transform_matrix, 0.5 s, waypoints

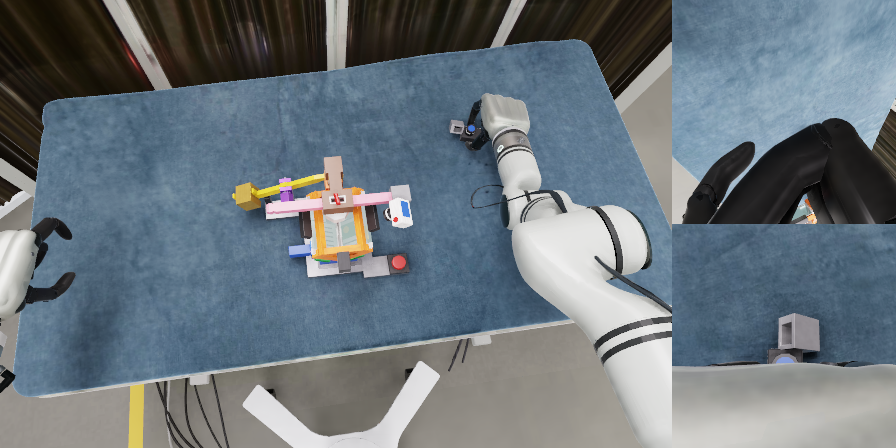R 584 -326 10, 22 48 -85, 95 -29 8, 35, tips -19 95 112, -35 123 135, -30 86 77, -42 86 60, -61 81 54. L 370 359 179, 32 -46 -83, 91 -9 40, 46, tips 12 89 119, 34 127 143, 31 83 84, 45 84 67, 61 81 58. Camera 147 10 760, 35 -5 -93, -14 -99 0
right matrix: 0.208 0.953 0.221 0.584 0.826 -0.292 0.482 -0.326 0.524 0.082 -0.848 0.010; gripper: 0.035; thumb: -0.019 0.095 0.112; index: -0.035 0.123 0.135; middle: -0.030 0.086 0.077; ring: -0.042 0.086 0.060; little: -0.061 0.081 0.054
left matrix: 0.257 0.913 0.317 0.370 0.882 -0.087 -0.464 0.359 -0.395 0.399 -0.827 0.179; gripper: 0.046; thumb: 0.012 0.089 0.119; index: 0.034 0.127 0.143; middle: 0.031 0.083 0.084; ring: 0.045 0.084 0.067; little: 0.061 0.081 0.058

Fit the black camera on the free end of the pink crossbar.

right matrix: 0.205 0.952 0.226 0.583 0.828 -0.292 0.479 -0.327 0.522 0.089 -0.848 0.011; gripper: 0.000; thumb: -0.017 0.097 0.108; index: -0.035 0.119 0.134
left matrix: 0.258 0.913 0.318 0.371 0.881 -0.087 -0.464 0.360 -0.396 0.399 -0.827 0.180; gripper: 0.051; thumb: 0.012 0.090 0.117
